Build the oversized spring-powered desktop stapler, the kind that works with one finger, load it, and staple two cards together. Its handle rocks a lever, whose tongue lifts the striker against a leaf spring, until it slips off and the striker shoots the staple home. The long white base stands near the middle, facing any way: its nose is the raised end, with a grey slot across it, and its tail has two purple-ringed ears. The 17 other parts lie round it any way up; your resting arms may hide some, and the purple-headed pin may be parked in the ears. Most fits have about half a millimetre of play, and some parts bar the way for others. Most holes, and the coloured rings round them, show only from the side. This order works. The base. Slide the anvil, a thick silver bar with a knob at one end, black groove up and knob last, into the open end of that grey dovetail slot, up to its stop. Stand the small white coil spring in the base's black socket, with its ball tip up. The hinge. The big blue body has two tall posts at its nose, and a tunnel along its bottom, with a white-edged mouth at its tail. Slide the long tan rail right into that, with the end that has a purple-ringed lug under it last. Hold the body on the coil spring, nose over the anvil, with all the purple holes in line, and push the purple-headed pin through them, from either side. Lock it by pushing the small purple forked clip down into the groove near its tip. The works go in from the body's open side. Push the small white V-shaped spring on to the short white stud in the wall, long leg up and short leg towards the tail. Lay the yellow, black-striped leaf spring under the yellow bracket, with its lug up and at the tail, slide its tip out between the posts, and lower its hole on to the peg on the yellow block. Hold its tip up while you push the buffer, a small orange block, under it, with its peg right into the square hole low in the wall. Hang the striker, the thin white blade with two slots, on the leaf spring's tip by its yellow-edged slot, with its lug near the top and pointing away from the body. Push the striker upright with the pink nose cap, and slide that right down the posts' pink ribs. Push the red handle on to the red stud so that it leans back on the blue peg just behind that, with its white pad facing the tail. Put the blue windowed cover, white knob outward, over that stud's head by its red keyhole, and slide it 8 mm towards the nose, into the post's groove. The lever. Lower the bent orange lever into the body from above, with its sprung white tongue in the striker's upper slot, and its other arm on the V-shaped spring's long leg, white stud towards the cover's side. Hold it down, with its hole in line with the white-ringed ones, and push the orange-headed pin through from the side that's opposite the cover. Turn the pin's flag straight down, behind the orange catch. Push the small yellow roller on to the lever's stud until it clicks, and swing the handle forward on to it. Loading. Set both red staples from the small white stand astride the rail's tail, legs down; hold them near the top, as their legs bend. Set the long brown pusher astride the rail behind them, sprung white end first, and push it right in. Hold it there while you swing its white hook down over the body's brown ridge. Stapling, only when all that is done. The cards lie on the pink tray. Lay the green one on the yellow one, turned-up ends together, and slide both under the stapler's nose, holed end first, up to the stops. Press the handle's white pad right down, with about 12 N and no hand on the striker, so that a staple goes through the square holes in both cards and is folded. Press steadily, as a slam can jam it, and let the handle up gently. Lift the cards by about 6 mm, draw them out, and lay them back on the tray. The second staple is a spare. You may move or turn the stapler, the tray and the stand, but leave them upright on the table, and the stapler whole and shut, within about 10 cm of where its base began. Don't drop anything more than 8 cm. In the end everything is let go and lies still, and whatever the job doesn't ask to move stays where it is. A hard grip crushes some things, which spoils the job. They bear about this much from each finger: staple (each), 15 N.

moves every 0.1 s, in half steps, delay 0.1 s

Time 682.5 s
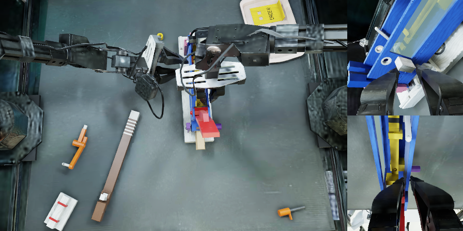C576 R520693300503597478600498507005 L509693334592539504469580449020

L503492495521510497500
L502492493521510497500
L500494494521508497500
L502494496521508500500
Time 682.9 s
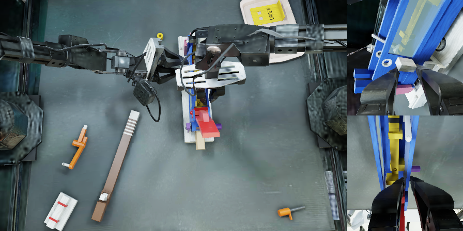C576 R520693300503597478600498507005 L509692333592538505466587463020

L502496496521508500500
L500496497521508500500
L502498496521508500500
L502498496521508500500
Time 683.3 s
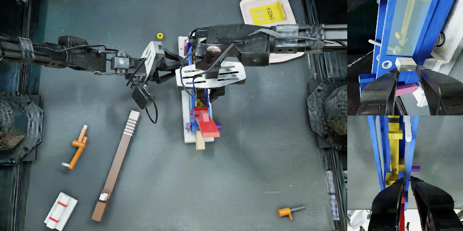C576 R520693300503597478600498507005 L509691332592538505464591478020

L500496494523508498500
L502498493521508500500
L502500493521510500500
L503498492521510500500
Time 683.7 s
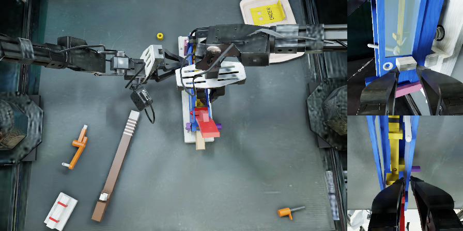C576 R520693300503597478600498507005 L509691332593537506463593493020

L502500490521510500500
L502500487513508499500
L502500487504504499500
L503504489
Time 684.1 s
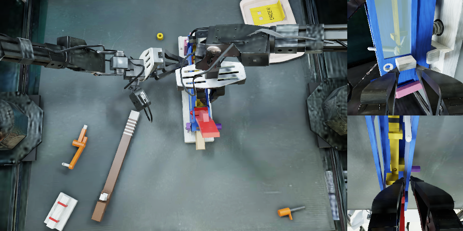C576 R520693300503597478600498507005 L509690332593537507463593503020

L503502489
L503502489
L503502489
L503502489
L502504490
